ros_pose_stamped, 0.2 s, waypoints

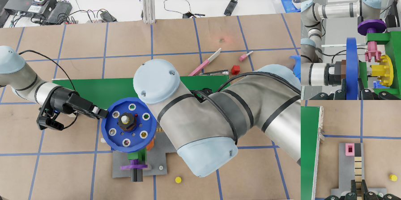R 339 -101 236, 1 -26 -96, -100 -5 0, 10. L 364 124 299, -40 -91 10, 1 -11 -99, 19. Camera 179 -22 807, 41 3 -91, -2 -100 -5
right_pose: {position: {x: 0.3392, y: -0.1014, z: 0.2356}, orientation: {x: 0.717, y: -0.684, z: 0.094, w: 0.093}}
right_gripper: {position: 0.0101}
left_pose: {position: {x: 0.3636, y: 0.1245, z: 0.2994}, orientation: {x: -0.153, y: -0.655, z: 0.728, w: 0.133}}
left_gripper: {position: 0.0189}

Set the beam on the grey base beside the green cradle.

right_pose: {position: {x: 0.3392, y: -0.1020, z: 0.2336}, orientation: {x: 0.717, y: -0.685, z: 0.094, w: 0.094}}
right_gripper: {position: 0.0000}
left_pose: {position: {x: 0.3645, y: 0.1242, z: 0.2991}, orientation: {x: -0.149, y: -0.655, z: 0.729, w: 0.132}}
left_gripper: {position: 0.0002}
